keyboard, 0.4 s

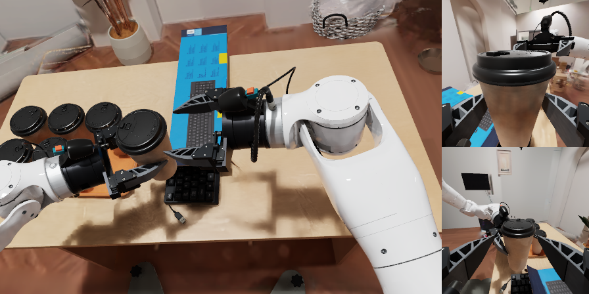R -127 418 291, -98 17 11, 11 0 99, 82. L -186 479 308, 91 14 40, 40 0 -92, 75. Camera 703, -11 84 52, 99 13 0

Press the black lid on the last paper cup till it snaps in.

R> a9 r28 w5 k2 e10 l7 x75 L> a9 f4 w13 q17 x10
